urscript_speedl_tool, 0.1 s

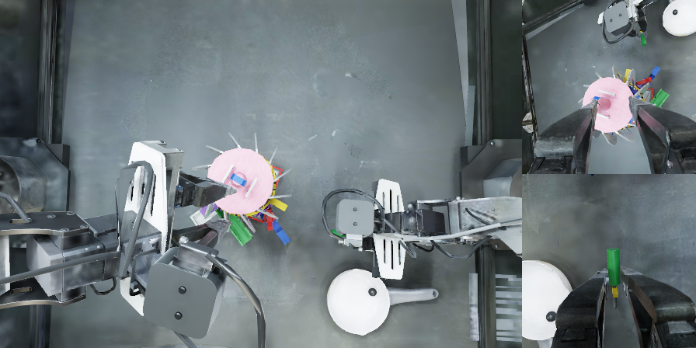R 153 651 -68, -49 86 -16, 8 22 97, 11. L -40 393 -15, 67 74 13, -19 33 -92, 29. Camera 721, 0 100 6, 100 0 0

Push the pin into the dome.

speedl(in_tool([0.147, -0.135, 0.055, 0.30, 0.83, 0.32]), a=5) # right
rq_move(255) # right
speedl(in_tool([0.008, 0.068, 0.048, -0.13, 0.05, 1.04]), a=5) # left
rq_move(129) # left
